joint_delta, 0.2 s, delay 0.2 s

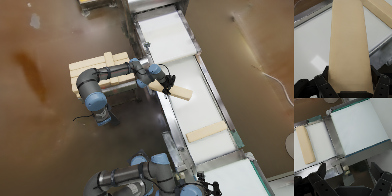R joints -113 -57 -99 -88 81 14, 235 -596 504, 34 -32 -88, -65 -76 2, 88. L joints -98 -99 -109 -39 66 43, 557 -13 220, 28 -45 -85, -84 -55 1, 78. Camera 107 -262 1493, 19 24 -95, 78 -62 0

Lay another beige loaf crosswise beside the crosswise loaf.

L677587444305419838499
